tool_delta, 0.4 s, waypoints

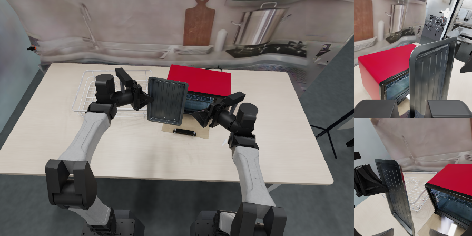R 105 620 455, -69 12 71, 69 40 61, 58. L -93 624 525, 83 21 52, 55 -15 -82, 7. Camera 892, 2 82 57, 100 -3 0

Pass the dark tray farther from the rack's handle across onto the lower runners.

R507491494508494487501 L501531510489508490493
